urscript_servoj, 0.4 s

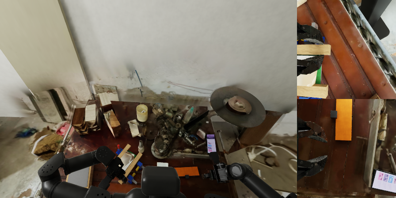R joints -73 -102 85 -133 -124 53 -41, 261 -366 74, 20 3 -98, 14 -99 -1, 39. L joints -90 80 -105 -139 -35 -57 -64, 201 229 71, -3 -7 -100, 49 87 -7, 31. Camera -92 34 1226, 68 4 -74, 7 -100 1
servoj([-1.2672, -1.7839, 1.4865, -2.3211, -2.1727, 0.9294, -0.7078]) # right
rq_move(149) # right
servoj([-1.5753, 1.3924, -1.8271, -2.4175, -0.6034, -0.9881, -1.1102]) # left
rq_move(172) # left

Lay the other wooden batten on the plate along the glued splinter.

rq_move(147) # right
servoj([-1.5796, 1.3920, -1.8250, -2.4143, -0.5939, -0.9938, -1.1136]) # left
rq_move(255) # left
